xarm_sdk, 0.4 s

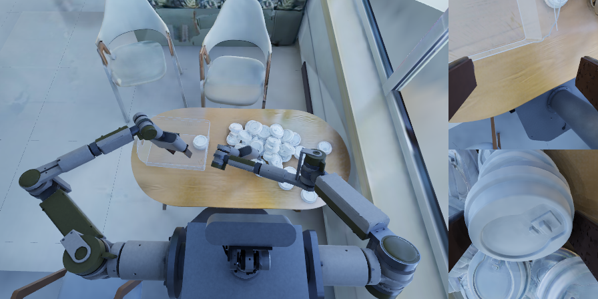R 499 -83 56, 17 -49 -85, -14 85 -52, 80. L 457 255 230, 0 -33 -95, -32 -90 31, 84. Camera -18 35 1268, 43 2 -90, 3 -100 -1
right.set_servo_cartesian([498.9, -83.2, 55.8, -148.9, 4.6, -168.1])
right.set_gripper_position(806)
left.set_servo_cartesian([457.1, 254.6, 230.3, 161.9, -6.2, -17.7])
left.set_gripper_position(850)

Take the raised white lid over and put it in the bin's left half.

right.set_servo_cartesian([498.7, -81.4, 59.4, -149.0, 4.8, -168.1])
right.set_gripper_position(392)
left.set_servo_cartesian([457.2, 249.1, 228.0, 161.8, -6.3, -17.9])
